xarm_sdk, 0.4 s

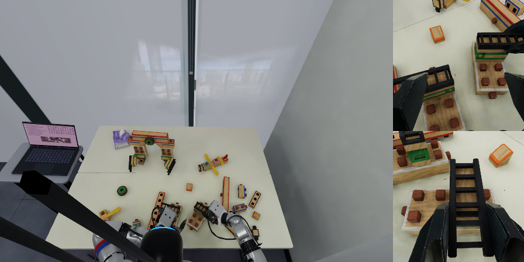R 272 -146 81, 49 71 -51, 83 -56 1, 31. L 236 -14 140, 71 -49 -51, -57 -82 0, 79. Camera -62 -68 1000, 68 -4 -73, -3 -100 2
right.set_servo_cartesian([272.1, -146.0, 80.8, 178.6, -59.6, 57.1])
right.set_gripper_position(325)
left.set_servo_cartesian([235.6, -13.9, 140.0, 179.7, -59.5, -34.2])
left.set_gripper_position(821)

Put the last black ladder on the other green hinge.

right.set_servo_cartesian([272.3, -145.9, 82.6, 178.7, -59.3, 57.0])
right.set_gripper_position(0)
left.set_servo_cartesian([235.4, -14.1, 139.7, 179.6, -59.4, -34.1])
left.set_gripper_position(831)
